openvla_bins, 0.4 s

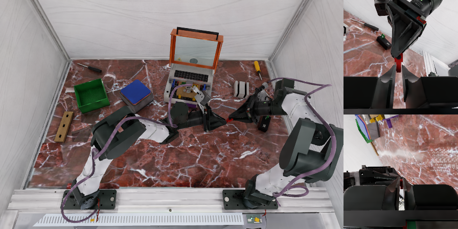R 245 6 826, -72 3 70, 52 69 51, 5. L 202 23 817, 98 -20 8, 17 50 -85, 10. Camera 857, 1 -51 -86

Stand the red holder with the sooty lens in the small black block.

128 128 128 128 128 128 0 128 128 128 128 128 128 99
